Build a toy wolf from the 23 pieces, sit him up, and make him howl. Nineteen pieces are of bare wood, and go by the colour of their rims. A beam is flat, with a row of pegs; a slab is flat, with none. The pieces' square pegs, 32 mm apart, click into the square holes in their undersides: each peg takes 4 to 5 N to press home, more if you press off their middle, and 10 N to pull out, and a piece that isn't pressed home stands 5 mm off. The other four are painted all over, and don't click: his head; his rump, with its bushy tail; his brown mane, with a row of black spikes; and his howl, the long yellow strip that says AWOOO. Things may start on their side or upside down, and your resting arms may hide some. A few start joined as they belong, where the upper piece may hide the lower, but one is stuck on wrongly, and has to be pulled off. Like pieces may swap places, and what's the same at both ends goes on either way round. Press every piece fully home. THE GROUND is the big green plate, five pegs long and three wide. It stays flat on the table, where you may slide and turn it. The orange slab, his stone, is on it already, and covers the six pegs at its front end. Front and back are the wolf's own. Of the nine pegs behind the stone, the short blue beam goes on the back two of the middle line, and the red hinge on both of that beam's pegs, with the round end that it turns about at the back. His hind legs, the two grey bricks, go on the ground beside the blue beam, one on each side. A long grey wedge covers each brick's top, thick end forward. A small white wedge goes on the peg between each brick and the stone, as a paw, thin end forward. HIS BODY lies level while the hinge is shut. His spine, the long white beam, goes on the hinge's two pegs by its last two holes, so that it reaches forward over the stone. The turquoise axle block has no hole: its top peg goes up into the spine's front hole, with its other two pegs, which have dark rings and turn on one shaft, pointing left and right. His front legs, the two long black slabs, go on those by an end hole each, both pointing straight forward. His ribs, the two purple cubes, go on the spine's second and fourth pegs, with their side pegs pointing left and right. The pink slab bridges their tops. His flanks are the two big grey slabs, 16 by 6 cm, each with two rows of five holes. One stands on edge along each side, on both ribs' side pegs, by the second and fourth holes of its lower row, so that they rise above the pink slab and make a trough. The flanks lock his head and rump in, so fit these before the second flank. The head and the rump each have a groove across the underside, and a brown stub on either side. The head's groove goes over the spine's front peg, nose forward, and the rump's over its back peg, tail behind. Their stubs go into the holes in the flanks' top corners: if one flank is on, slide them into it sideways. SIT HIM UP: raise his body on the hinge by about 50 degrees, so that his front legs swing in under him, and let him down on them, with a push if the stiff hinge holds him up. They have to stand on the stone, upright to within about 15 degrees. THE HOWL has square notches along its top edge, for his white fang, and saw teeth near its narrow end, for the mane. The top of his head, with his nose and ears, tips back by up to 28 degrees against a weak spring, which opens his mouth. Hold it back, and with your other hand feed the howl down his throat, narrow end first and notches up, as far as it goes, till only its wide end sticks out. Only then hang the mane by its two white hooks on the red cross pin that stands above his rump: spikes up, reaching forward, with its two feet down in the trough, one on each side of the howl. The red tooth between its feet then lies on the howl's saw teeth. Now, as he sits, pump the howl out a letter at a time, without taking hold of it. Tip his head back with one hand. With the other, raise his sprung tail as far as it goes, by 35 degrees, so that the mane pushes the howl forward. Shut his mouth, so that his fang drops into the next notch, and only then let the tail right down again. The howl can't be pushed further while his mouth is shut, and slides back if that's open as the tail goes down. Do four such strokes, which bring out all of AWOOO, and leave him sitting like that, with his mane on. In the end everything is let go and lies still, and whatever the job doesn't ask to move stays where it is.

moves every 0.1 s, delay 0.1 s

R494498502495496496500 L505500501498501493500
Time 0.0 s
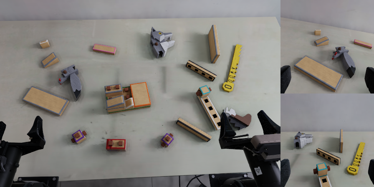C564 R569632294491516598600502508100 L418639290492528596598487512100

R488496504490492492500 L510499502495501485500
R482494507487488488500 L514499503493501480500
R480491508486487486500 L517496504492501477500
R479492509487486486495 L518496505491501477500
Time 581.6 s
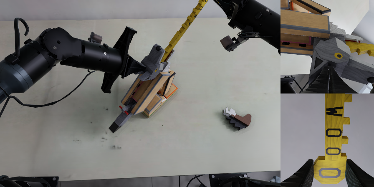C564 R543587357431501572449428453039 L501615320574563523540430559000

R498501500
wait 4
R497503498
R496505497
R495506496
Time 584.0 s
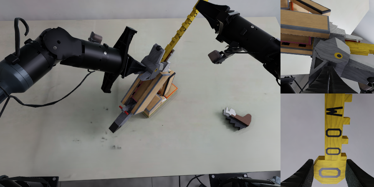C564 R538594352431502572449428453039 L501615320574563523540430559000

R497503496
R497503496
R497504496
R496506495
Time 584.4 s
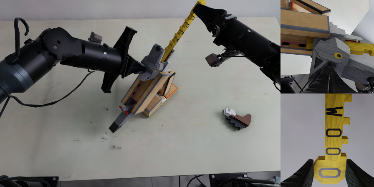C564 R536596350431502572449428453039 L501615320574563523540430559000

R495506495
R497503496
R497503496
R497504496
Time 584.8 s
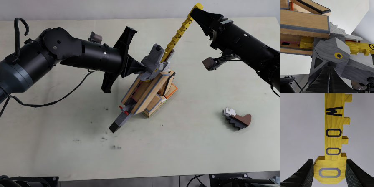C564 R535598349431502572449428453039 L501615320574563523540430559000

R496506495
R495506495
R497504496
R497503496
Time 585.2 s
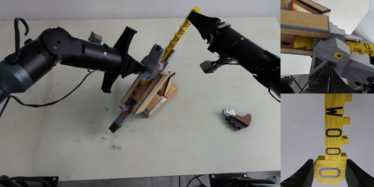C564 R534599348431502572449428453039 L501615320574563523540430559000

R496504496
R495506495
R495506495
R497503496
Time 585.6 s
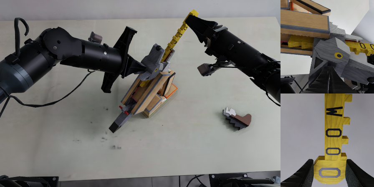C564 R532601346431502572449428453039 L501615320574563523540430559000

R497503496
R497504496
R496505495
R496506494
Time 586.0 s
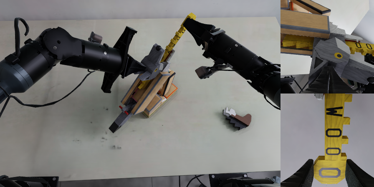C564 R531603346431502572449428453039 L501615320574563523540430559000

R497504496
R496504496
R496504495
R495506495
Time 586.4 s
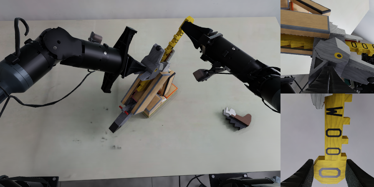C564 R530604344431502572449428453039 L501615320574563523540430559000

R495506495
R497504496
R497504496
R495505495
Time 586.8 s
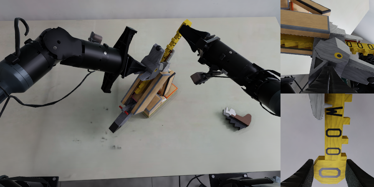C564 R529606343431502573449428453039 L501615320574563523540430559000

R494507494
R494507494
R496504496
R496504496
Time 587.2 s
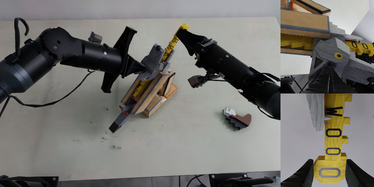C564 R527608342431502573449428454039 L501615320574563523540430559000

R496505495
R495505495
R495506494
R496505495
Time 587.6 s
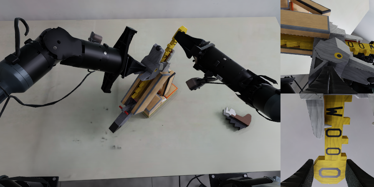C564 R526609341432502573448428454039 L501615320574563523540430559000

R496505495
R495505495
R494506494
R495506495
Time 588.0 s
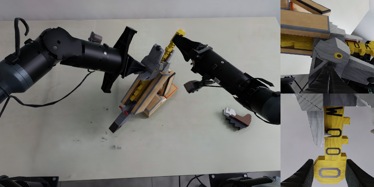C564 R525611339432502573448428454039 L501615320574563523540430559000

R495505495
R494506495
R495505496
R495505496
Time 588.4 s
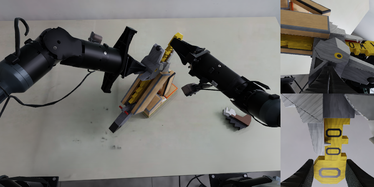C564 R524613338432502573448428454039 L501615320574563523540430559000

R494506495
R495505496
R496504497
R497502498
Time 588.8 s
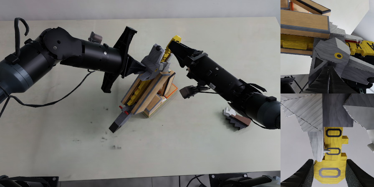C564 R523614337432502573448428454039 L501615320574563523540430559000

R498502499
R498502499
R498501499
R498501499
R498502499
R498502499
R498501499
R498501499
R498502499
R498502499
R498501499
R498501499
R498502499
R498502499
R498502499
R498501499
R498501499
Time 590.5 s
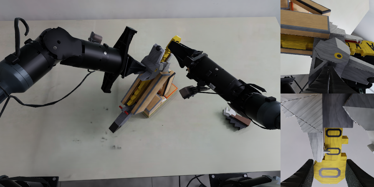C564 R523614337432502573448428454039 L501615320574563523540430559000

R498502499
R498501499
R498502499
R498502499
R498502499
R499501499
R499501499500499500514
R500500499500500500512
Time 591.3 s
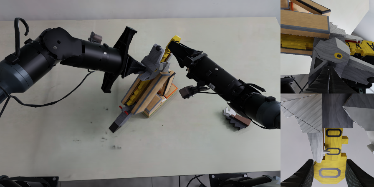C564 R523614337432502573448428453040 L501615320574563523540430559000

R504500496500500500510
R507501494
R508499492
R506496493
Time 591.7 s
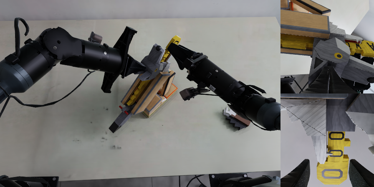C564 R524615336432503573447429454049 L501615320574563523540430559000

R506495493
R506495493
R507495492
R506495491
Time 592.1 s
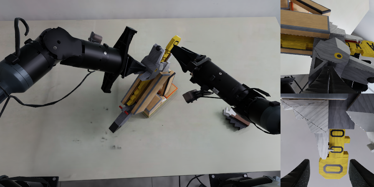C564 R526615334432503573447429454049 L501615320574563523540430559000

R505495493
R503496495
R502495497
R501495498
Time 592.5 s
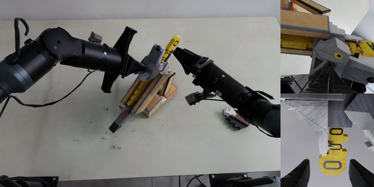C564 R527615333432503573447429454049 L501615320574563523540430559000

R501495498
R501495498
R501495498
R501495498
R501495498
R500496498
R500498499
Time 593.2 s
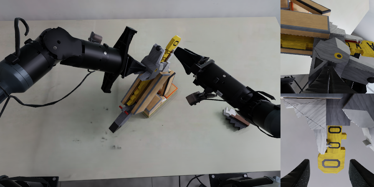C564 R527614332431502573448429453049 L501615320574563523540430559000

hold
hold
hold
L501498501
L502496502500500499500
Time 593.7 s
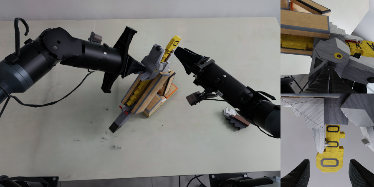C564 R527614332431502573448429453049 L501615320574563523540430559000

L505493504
L508492505
L508493505
L507495504
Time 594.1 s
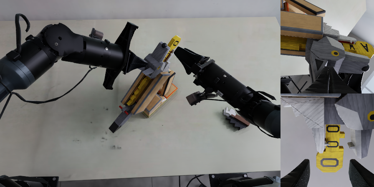C564 R527614332431502573448429453049 L503613322575562525539429559000

L507496502
L505497500
L504496499
L503497498
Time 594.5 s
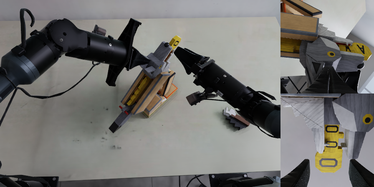C564 R527614332431502573448429453049 L504613324574562524539430560000

L502497497
L502497497
L502497497
L502497497
L502497497
L502497497
L502498498
L501498498
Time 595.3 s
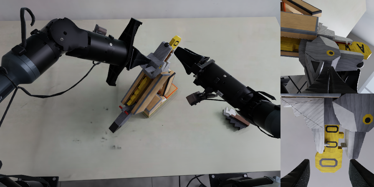C564 R527614332431502573448429453049 L504613324575562524539430559000

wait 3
R512501492498502501500 L490492497
R525502484496503501500 L480484495
R522502485496503501500 L482484495
R519504497492505504500 L477480494
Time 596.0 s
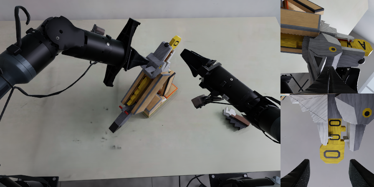C564 R532614330434503575448427456049 L502611322575563522541431560000

R520506510488509508500 L474477493
R526508517485513510500 L479481494
R529510520484515510500 L488488497
R531509521484516512506 L495493499
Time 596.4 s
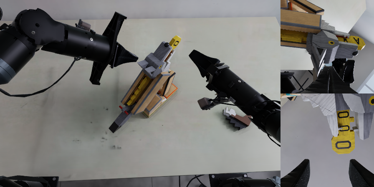C564 R539617331441509580451417473049 L496606320575563522541431560000

R531507521485517512506 L497495500
R531506520486517513505 L497495500
R532507519486518513500 L497495500
R532507518487518514500 L497495500
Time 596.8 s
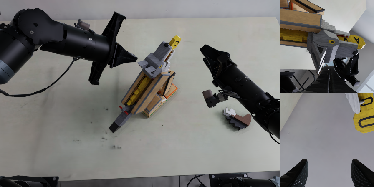C564 R547620336452515586459409493055 L496606320575563522541431560000

R532508517487518514500 L497495500
R532508515487517515505 L497495500
R532509514487517515505 L498496501
R532510513487518516505 L498497501
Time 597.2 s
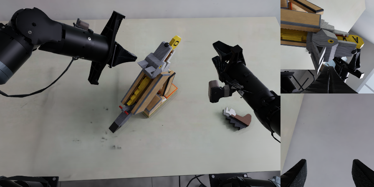C564 R556622339466521592474404512058 L495605320575562523540430559000

R531511512488518516500 L499499500
R531511511488518516500
R531511510489518516500
R531512508489518517505
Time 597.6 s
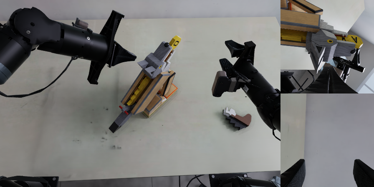C564 R565626342479528594494404527061 L495605320575562523540430559000

R530512507490518517505
R529512505490518517500
R529512504490518516500
R529513503490518516500
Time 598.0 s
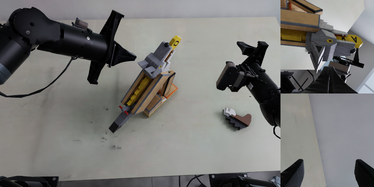C564 R574630343491536593517409537064 L495605320575562523540430559000

R528513502491518517500
R527513501492518517500
R526513500492518517500
R525513499492518517500
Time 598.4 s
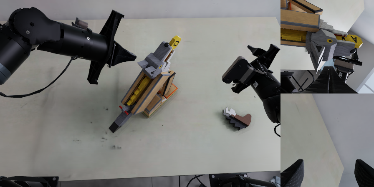C564 R582634342501543590540417539064 L495605320575562523540430559000

R524513498492518517500
R524513497493518517500
R523513496493518517500
R522513495493518516500
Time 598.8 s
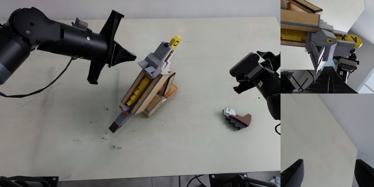C564 R589638341510551585562430535064 L495605320575562523540430559000

R521513495493518516500
R520514494493518516500
R519513493494519516500
R518513492494519516500
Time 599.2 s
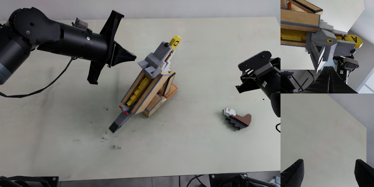C564 R595642338516559579579445525064 L495605320575562523540430559000

R518513492494519516500
R517513491495519516500
R515513490495519516500
R514513490495519516500
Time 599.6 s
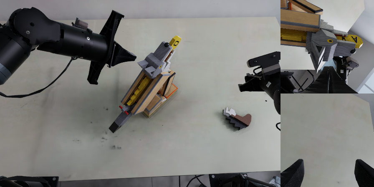C564 R600646335522566572591460509064 L495605320575562523540430559000

R513513490495519516500
R511513489495519516500
R510512488495519516500
R509512488495519516500
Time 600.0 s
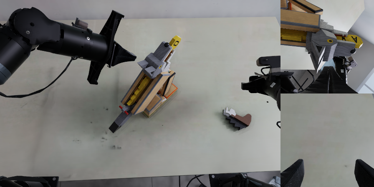C564 R604650331524573564597476491064 L495605320575562523540430559000

R508512488495519516500
R507512488495519516500
R506512488495519516500
R504512487495519515500
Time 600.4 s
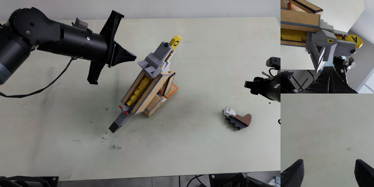C564 R606653326524580555595492471064 L495605320575562523540430559000

R503511487495520515500
R502510487495520515500
R501510487495520515500
R500510487495519515500
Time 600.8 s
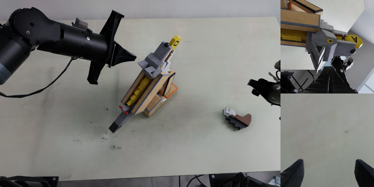C564 R607656322522586546586504450064 L495605320575562523540430559000

R499510487495519515500
R498509487495520515500
R497509487495520515500
R495508487495520515500
